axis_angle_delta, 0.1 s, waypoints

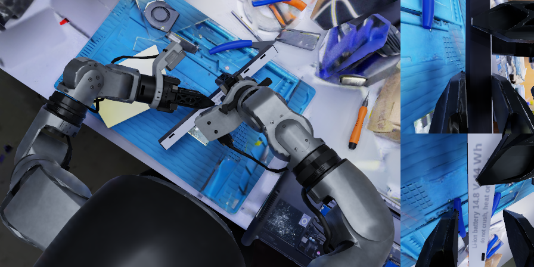R 292 72 78, 24 45 -86, 20 85 49, 41. L 250 91 72, 42 -83 -36, -18 -46 87, 22. Camera 104 9 752, 13 9 -99, 55 -83 0

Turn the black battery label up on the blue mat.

right position: -0.2 0.0 -0.3; rotation: -0.50 0.80 0.34 0.4; gripper: 0.0
left position: -0.1 -0.9 0.6; rotation: -0.79 -0.19 -0.58 2.1; gripper: 0.0
